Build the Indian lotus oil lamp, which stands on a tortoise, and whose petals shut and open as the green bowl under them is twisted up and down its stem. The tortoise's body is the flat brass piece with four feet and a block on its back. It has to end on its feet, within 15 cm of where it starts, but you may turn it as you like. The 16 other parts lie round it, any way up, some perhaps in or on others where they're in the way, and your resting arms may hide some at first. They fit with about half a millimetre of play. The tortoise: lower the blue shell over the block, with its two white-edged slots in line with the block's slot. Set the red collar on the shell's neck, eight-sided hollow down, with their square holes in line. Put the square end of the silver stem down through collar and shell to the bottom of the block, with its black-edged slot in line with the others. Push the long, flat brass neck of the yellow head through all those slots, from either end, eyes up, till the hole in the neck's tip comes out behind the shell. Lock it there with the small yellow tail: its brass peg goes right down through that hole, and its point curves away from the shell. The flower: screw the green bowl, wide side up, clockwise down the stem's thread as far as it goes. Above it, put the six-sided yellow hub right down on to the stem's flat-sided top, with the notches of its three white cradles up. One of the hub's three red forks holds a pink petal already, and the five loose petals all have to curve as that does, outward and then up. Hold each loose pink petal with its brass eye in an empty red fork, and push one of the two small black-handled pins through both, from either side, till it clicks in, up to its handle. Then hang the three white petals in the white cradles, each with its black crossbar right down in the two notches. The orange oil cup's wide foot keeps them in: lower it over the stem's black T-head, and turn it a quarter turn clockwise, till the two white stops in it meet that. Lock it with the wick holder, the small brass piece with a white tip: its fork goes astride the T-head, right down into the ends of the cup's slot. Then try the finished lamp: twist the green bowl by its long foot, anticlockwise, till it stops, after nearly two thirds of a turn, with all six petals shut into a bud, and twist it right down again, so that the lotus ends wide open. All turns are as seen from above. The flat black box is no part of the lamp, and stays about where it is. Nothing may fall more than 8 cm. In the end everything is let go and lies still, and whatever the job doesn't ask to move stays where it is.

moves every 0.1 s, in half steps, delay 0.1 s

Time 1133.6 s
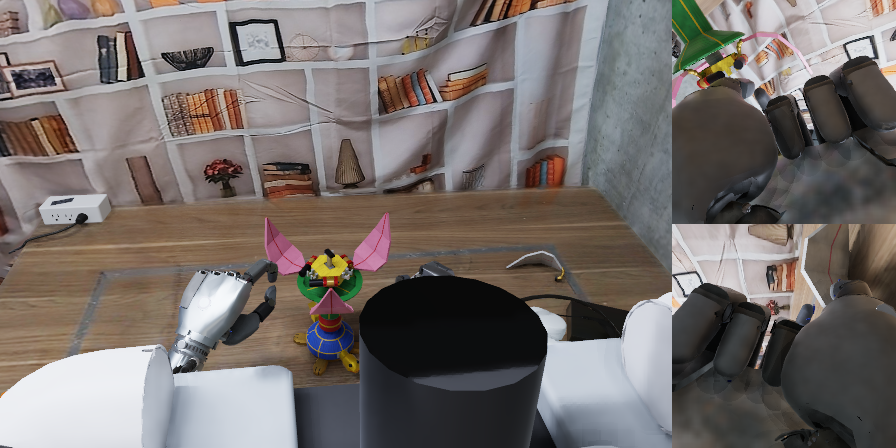C536 R544694466494539592587547486024e607633346 L479649416551540576487416553004e428640280

R504504504500500500476
R506500501
R506494501
R508480503
